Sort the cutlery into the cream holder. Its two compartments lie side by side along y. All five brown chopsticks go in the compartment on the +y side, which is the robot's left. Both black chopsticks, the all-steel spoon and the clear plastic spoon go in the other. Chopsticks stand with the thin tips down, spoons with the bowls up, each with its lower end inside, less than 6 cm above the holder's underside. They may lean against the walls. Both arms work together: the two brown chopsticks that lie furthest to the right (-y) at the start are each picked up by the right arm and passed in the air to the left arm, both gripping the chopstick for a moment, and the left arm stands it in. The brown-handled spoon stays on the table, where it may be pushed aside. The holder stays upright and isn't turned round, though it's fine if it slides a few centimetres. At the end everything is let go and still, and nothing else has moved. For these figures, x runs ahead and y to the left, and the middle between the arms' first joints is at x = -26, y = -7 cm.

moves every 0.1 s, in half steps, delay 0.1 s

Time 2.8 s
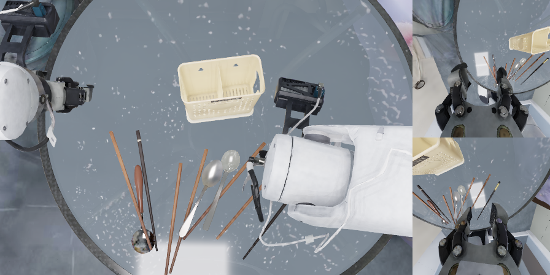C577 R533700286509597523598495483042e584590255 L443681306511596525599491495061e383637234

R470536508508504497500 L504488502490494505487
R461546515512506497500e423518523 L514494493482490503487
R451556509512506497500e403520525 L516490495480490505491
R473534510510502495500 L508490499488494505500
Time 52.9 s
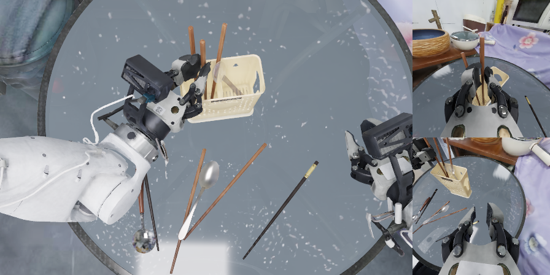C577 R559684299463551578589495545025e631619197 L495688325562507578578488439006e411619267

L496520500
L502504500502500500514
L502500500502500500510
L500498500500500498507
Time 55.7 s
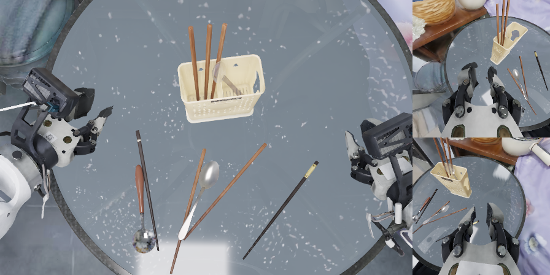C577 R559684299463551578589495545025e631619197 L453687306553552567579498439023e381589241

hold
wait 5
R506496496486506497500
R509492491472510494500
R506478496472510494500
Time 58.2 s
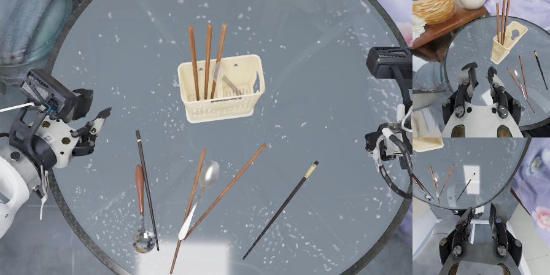C577 R565675284501600494600499503039e619604231 L453687306553552567579497439023e381588241

R452520473504508496500e475426520
R460520471506502498500
R469522484508504493500
R457532493510506493500
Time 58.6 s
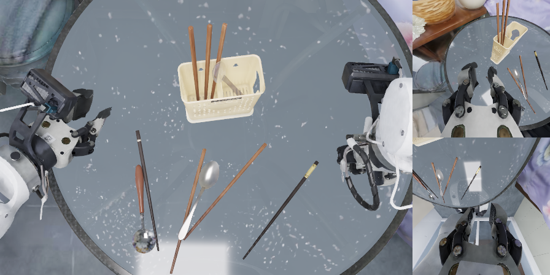C577 R556680280500600497600500498039e612593236 L453687306553552567579497439023e381588241

R451538493509504491500e431436543
R450542496510504493500
R448544498508504495500
R446546496506506498500
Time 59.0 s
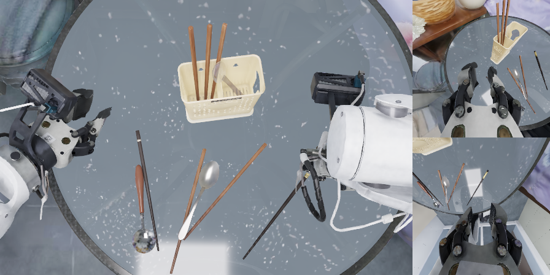C577 R545687279503600504600497494039e600585244 L453687306553552567579497439023e381588241

R446548500506506498500e439512544
R444548502506504498500e439520544
R444550502506504498500
R442550502506506500500
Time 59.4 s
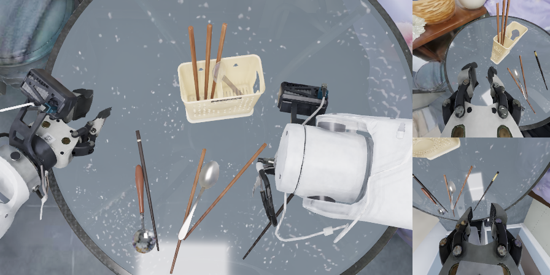C577 R534696280505599510599496489039e588588253 L453687306553552567579497439023e381588241

R442552504506508500500e430526535
R442552504506508500500e418516530
R448550508508506495500
R450552507506508498500
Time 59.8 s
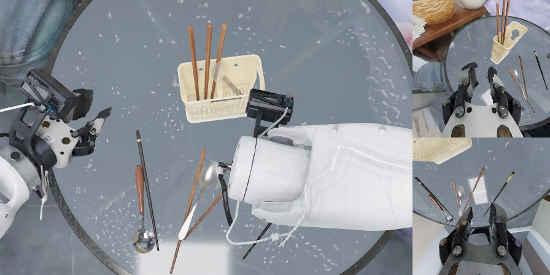C577 R523706282507599515598496482039e574594259 L453687306553552567579497439023e381588241

R446554506506508500500
R448554508508510497500e411522512
R450554505506510498500e406516507
R463546511508508495500
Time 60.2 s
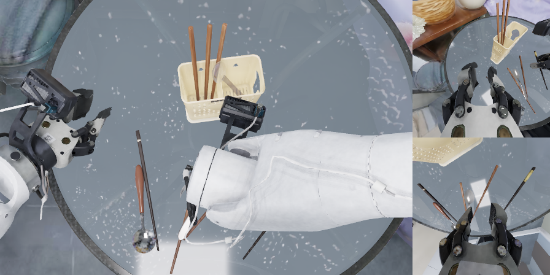C577 R512716283509598519597496475039e561601262 L453687306553552567579497439023e381588241

R472536508506506498500
R478532502506506500500
R484530503506510500500
R486528499504508500500e470522498
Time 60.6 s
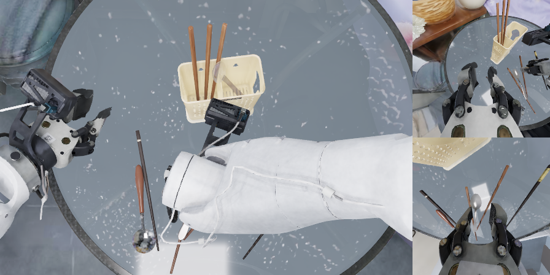C577 R508723284511597523595496469039e552606262 L453687306553552567579497439023e381588241

R488524499504506500500e476518498
R492518501504504498500
R492516499504504498500
R492514501504504500500
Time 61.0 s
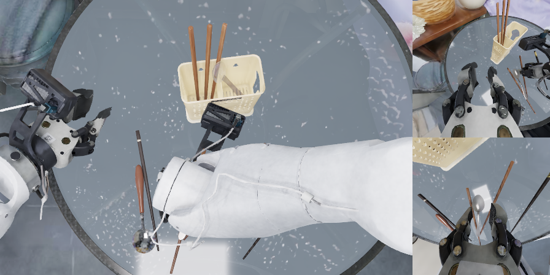C577 R505726284513596526594497465039e548610261 L453687306553552567579497439023e381588241

R492516499502504500500
R494516500502504500500
R494510498e502524500
R498506498e506518500
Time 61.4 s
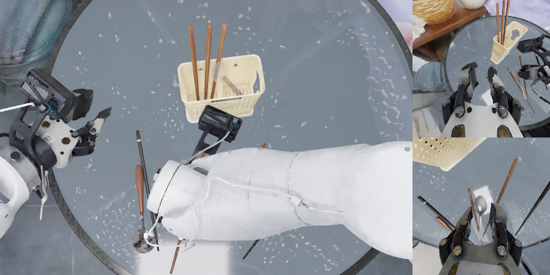C577 R505729284514595527593497464039e547613261 L453687306553552567579497439023e381588241

R498504498
hold
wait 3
R500502504506502498500
R503506510512502495500
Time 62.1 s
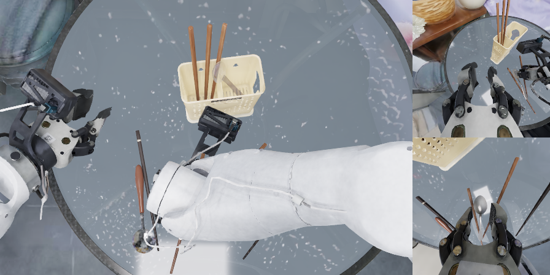C577 R505729285515594529593497462039e546615261 L453687306553552567579497439023e381588241

R501510508512500493500
R502510506508500495500
R503508508508500497500e506524498
R507506510510500495500e508528499
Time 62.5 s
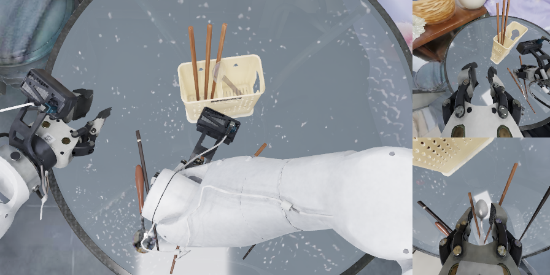C577 R505730287517592536593497462039e545617261 L453687306553552567579497439023e381588241

R506508506508502495500
R505508508508500495500
R505510508
R506512506
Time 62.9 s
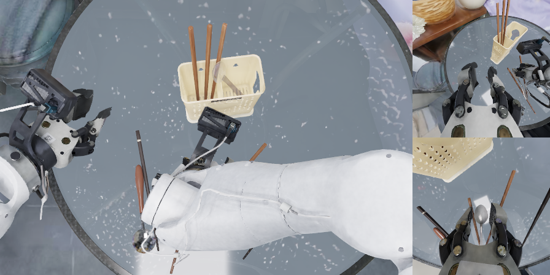C577 R506731289520589540592496462039e545621260 L453687306553552567579497439023e381588241

R507512508504500500500e510522499
R504508504e512522499
R502512498
R500512500
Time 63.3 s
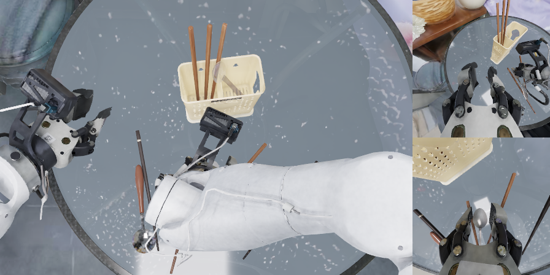C577 R507733290520589542592497462039e546624260 L453687306553552567579497439023e381588241

R502508500
R502508498
R500510498
R496510494498500500500
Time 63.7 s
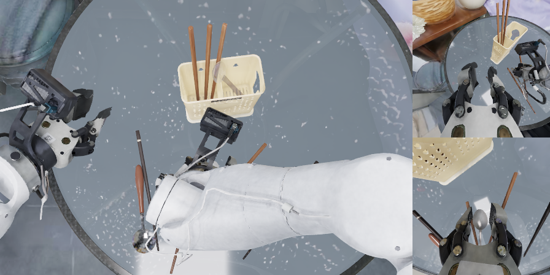C577 R507735290520589541592497461039e547625260 L453687306553552567579497439023e381588241

R493506490496500500500e504512498
R491502489494500500500e506510500
R491502489
R493500492
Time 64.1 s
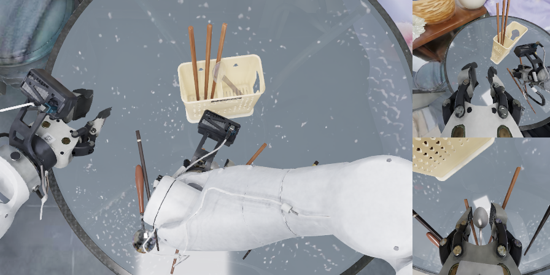C577 R506736288520590539592496462039e547627259 L453687306553552567579497439023e381588241

R493502490496500502500
R491502489494500504500
R493500488
R495500490496498502500
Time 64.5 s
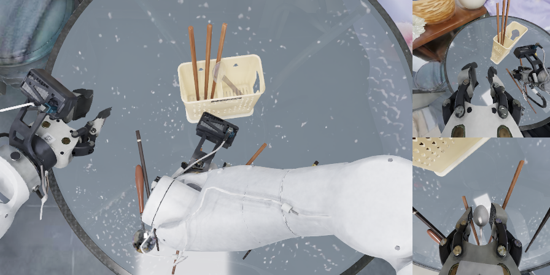C577 R505736286518591537592497462039e547627259 L453687306553552567579497439023e381588241

R495500488494498502500
R497500492
R498498494
R498498496
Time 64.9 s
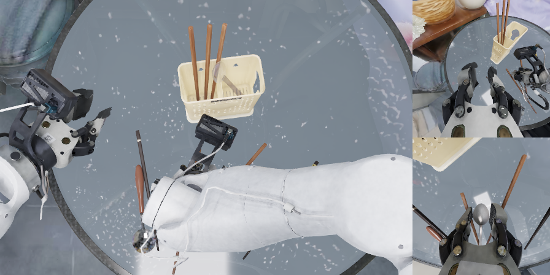C577 R504736285517592534593497462039e547626259 L453687306553552567579497439023e381588241

hold
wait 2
R498500496500504500500
R498500494500510500500
R493500492500506500500
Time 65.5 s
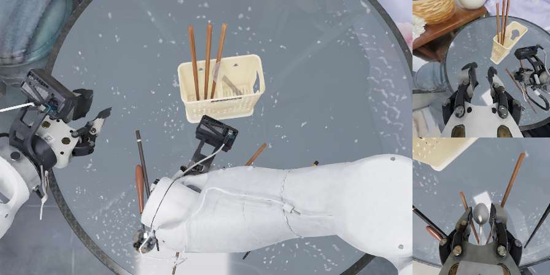C577 R504736284519592534591496459039e547627259 L453687306553552567579497439023e381588241

R493500492
R496500494500500500461
R498502496500500500461
R498502496498500502463
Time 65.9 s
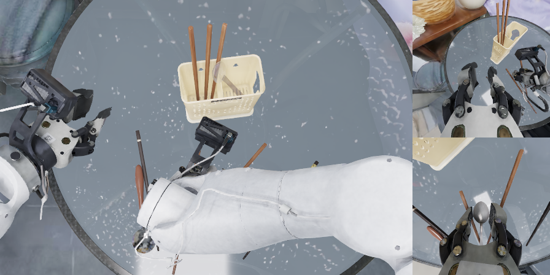C577 R504736283519592534591496459037e547627259 L453687306553552567579497439023e381588241

R498500496498500502463
R500488496500500500463
R500476498
R498456506512490503490
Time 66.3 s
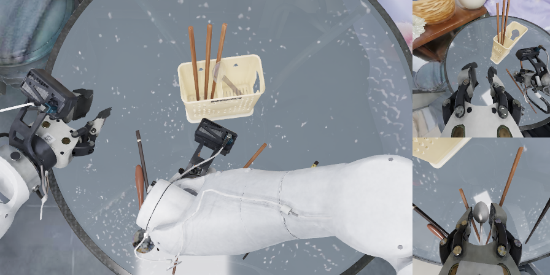C577 R503733283518592535591498460037e549624260 L453687306553552567579497439023e381588241

R501442512525478506490
R505434514529474508490
R511432515527474508490e551462510
R515430519527474508490e555464508
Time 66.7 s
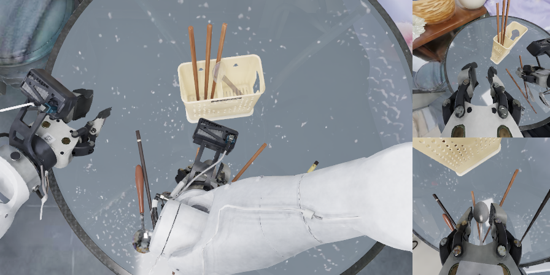C577 R504721287506584553597508476037e554617262 L453687306553552567579497439023e381588241

R513430517527476508490
R511458511516486505490
R513460513516486505490
R514442521523480506490
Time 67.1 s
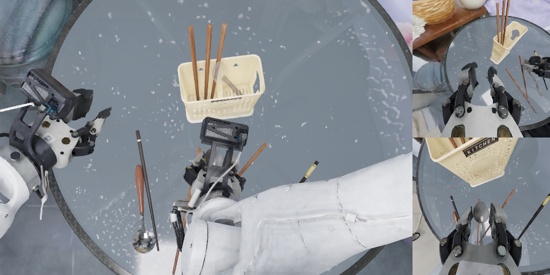C577 R505709292491574567598517494037e563610262 L453687306553552567579497439023e381588241

R515454517516486505490
R517454519516486505490e538476495 L502510500488490503500
R517444521523482506490 L502520498476482506500
R517456517516488505490 L510512499482488503500
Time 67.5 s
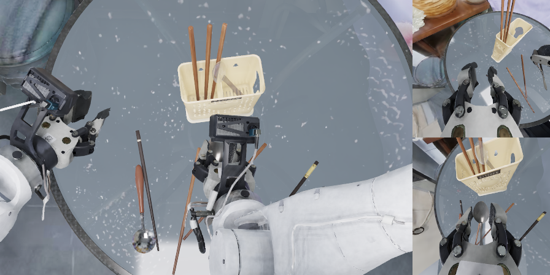C577 R507698296480563575597522508037e569603261 L453690305546560565584493446023e382588242

R517456519516486505490 L512514499482488503500
R516442525523482508490 L510526495476484506500
R520456523518488505490 L512518495482488505500
R520456523518488505490e535478488 L514520495482488505500
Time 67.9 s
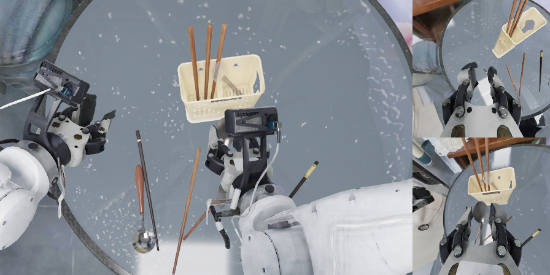C577 R509688302468550580594525522037e576597259 L454694304537571560590489457023e384588246

R520444527525482508490e545476483 L516530493476482506500
R522460523518488505490 L516522495482488503500e513514519
R522462523518488505490 L516526495482488503500e514518521
R518446529525482508490 L514538493474480506500
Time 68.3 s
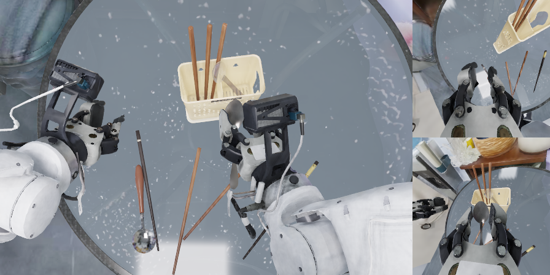C577 R511677307455535582589525538037e582593257 L456700302527582551595487471023e388590251

R522462525516490505490 L516526495482488503500
R522464529518490505490 L518528495482488503500
R518450533529482510490 L513546489474480506500
R527448540533482510490e535506488 L521552490470478506500
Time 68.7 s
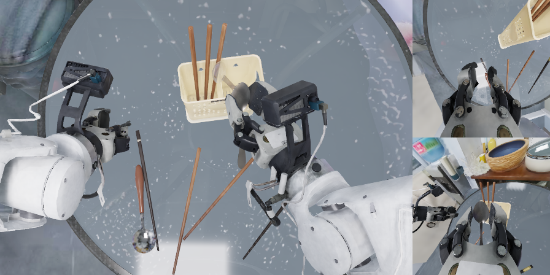C577 R513667313443517581582523553037e586591255 L458708299518590539598486486023e395594257

R527456538531484508490e535516490 L519554491470478508500
R525466538531484510490 L520554495470478508500
R521470537533484510490 L520558493470478506500
R518484531529486508490 L516554495474480506500
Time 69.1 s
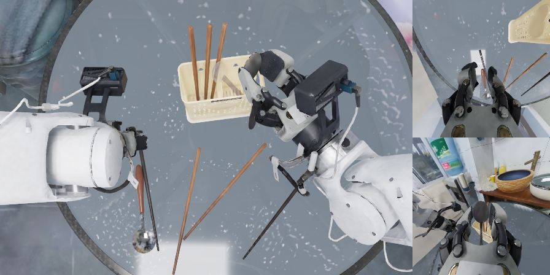C577 R516657321433493574573515567037e590595254 L462719296508598520599490506023e404600264

R512494523525488506490e520550501 L510548495476482506500
R507500518520490505490e524552498 L508540497482484505500
R509502513508496503490 L504522502492492503500
R505504510506496504490 L504518498492494501500
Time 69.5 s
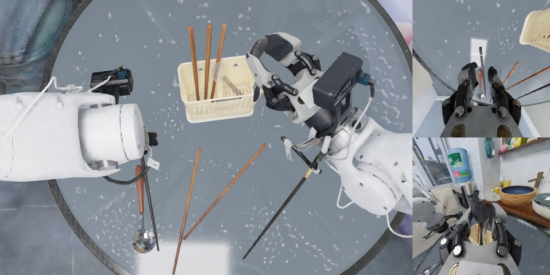C577 R517656324429483569568509573037e592602254 L463725295504599510599494515023e410605268

R501502508510494503490 L504520500490492501500e531500514
R500506506510494503490e516540495 L504520500490494503500e535498514
R498506504508496501490e523540490 L498516502494496504500
R505504508506498504490 L500514502494494502500
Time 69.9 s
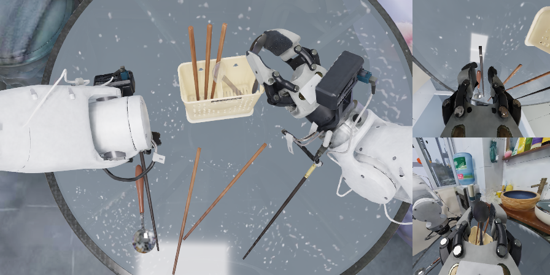C577 R517656325426477564565504576037e593607254 L463729295503600504598497521023e415606270

R502502506506496504490 L502516496492494503500
R500504506506496502490 L502514500494496502500
R498504504506496502490e512530493 L504514500494496500500e527498508
Re515526491 L502508498e521494507
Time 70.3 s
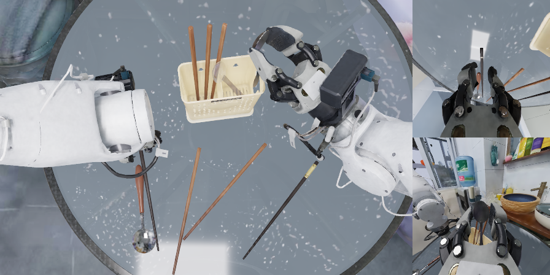C577 R517656326425473560562502578037e594611254 L464731294502600499597498524023e417607270

R506504504 L498502502
hold
hold
hold
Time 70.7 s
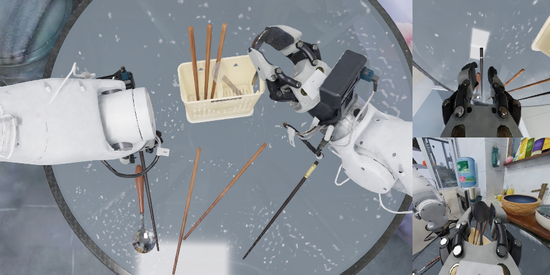C577 R517657327425473560562502578037e595615253 L464731294502600499597499524023e419607271

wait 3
R493518511
R487536521
R489558513
R496570504e491574491
R498564498e501570484 Le512490503
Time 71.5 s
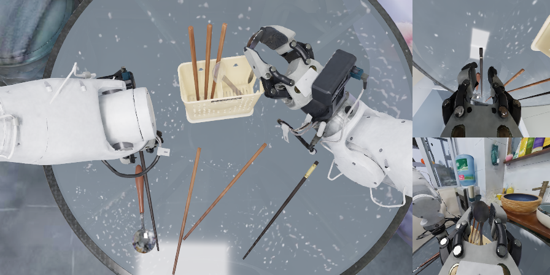C577 R515667329424473559561501579037e591622254 L464731294502600499597499524023e419606271

R504562502 Le514488505
R500568502 L496498504
R496554498
R496540496e495544484
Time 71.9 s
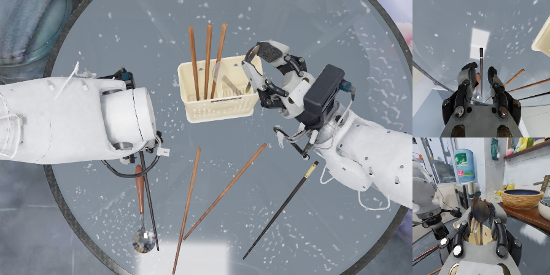C577 R516679329425473560562502578037e589635251 L463731295502600499597499524023e421605272

R498536498e497546480
R504530502 L498508500
R502520500 L496518500500504500500
R496504500500500500514 L496524498e514510503
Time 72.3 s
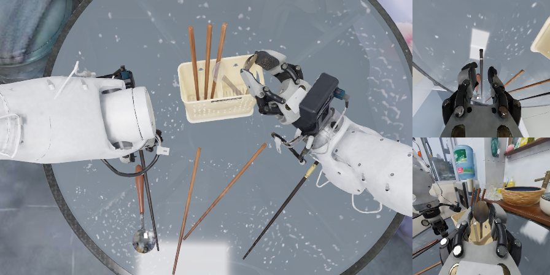C577 R516685329425473561563502578037e588641249 L463733295502600499597498523023e421606272

R496500498500500500505 L498522496
R496498500e507510491 L498518496
Re509510489 L498514496
R512498493488508499500 L500510496
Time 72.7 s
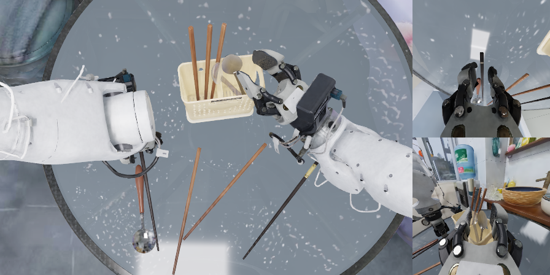C577 R515684329425473560562502578042e590640248 L463736295502600499597498523023e423607272

R519498485474514496500 L500508498
R523492478470516498500 L500508498
R522494474468518498500 L500506498
R522500470468518496500 L500504498500500500477
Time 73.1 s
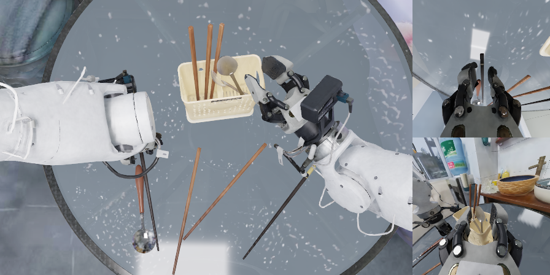C577 R521686325434492575573517566042e601634244 L463737295502600499597499523018e423608272

R522502466468516496500 L500502498500500500477
R522508466468516496476e548480465 L500502498500500500488
R522510466468516496476e544484463 L500502498500500500494
R522512466468518498486 L500490496500500500494
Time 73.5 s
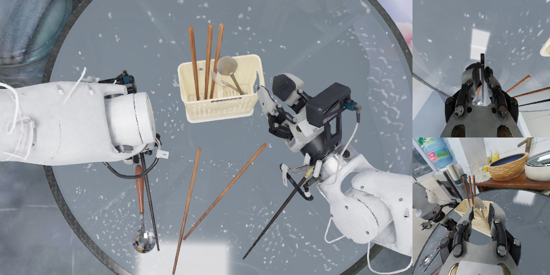C577 R527690318445514582582528550020e610629238 L463737295502600499597498523006e422607272

R520514465468518498500 L500478496500500500494
R518516465468516498500 L502452502510506497494
R518516467470514496500 L509432507522512494494
R511508479482510497500 L508448503518510497494
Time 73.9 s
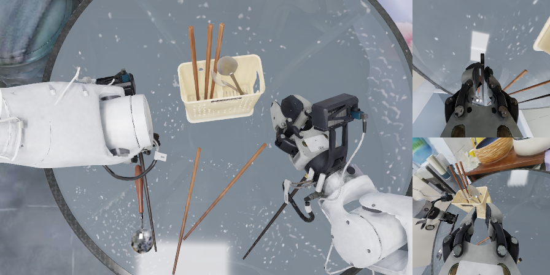C577 R532695311454533583587535534019e615627234 L463729296503600507598496518006e420603271

R509506481486508499500 L512448501516508497494
R512516477480510497500 L516436505522510494494
R512518475478512498500 L521430509524512492494e463466483
R510514477480512497500e509506485 L523432508522512492494
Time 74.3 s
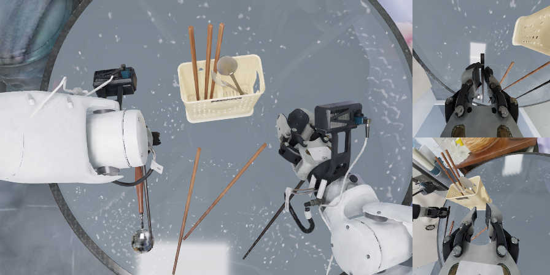C577 R535698306461545581590537522019e617626231 L466718297507598521599490510006e414595269

R510516475480510497500e509508485 L527430510522510494494
R510520473478510500500 L529426512522510494494
R505512484486506499500 L519454507514508495494
R505512486488506499500 L519454509514506495494
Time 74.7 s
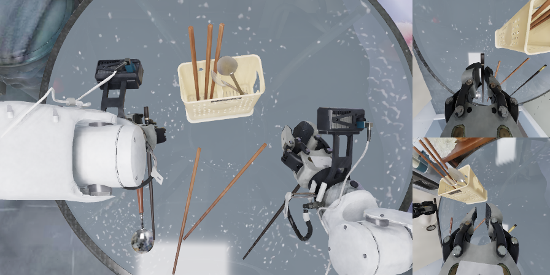C577 R537702301468556577592538511019e618627230 L470706299513593533599486502006e409589266

R509518479482510497500 L525442510520508495494
R508522475480510497500 L531430514522510494494
R503512484488506499500 L523452508514508495494
R505514484486508499500 L525452512516508495494
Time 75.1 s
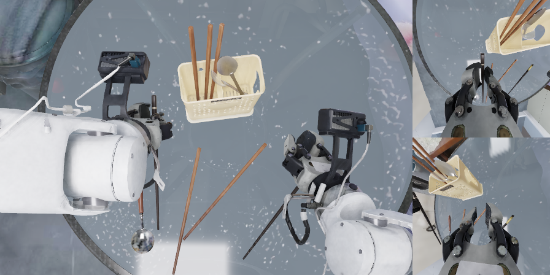C577 R539706297473565571593537501019e618627229 L475696302518588543598483494006e408585264

R509520479482510497500 L529442514520508495494
R507522479480510497500 L535432516522508494494
R501514486486506499500 L523452510516506495494
R501512486486506499500 L525454512516506495494
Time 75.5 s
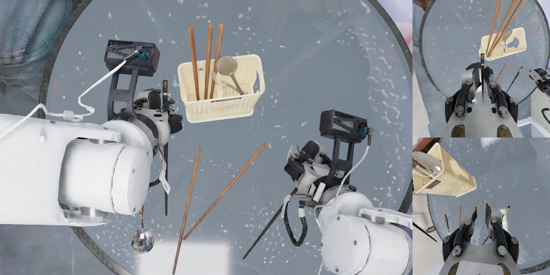C577 R541710293479574564593535490019e617628230 L480685305523581554597481487006e407582262

R507520479482508497500 L531444516520508495494e510474495
R505524480480510497500 L539434519524510492494e514470493
R503516488486506499500 L525456512516506495494
R501514490488506499500e489488519 L523460510514506497494
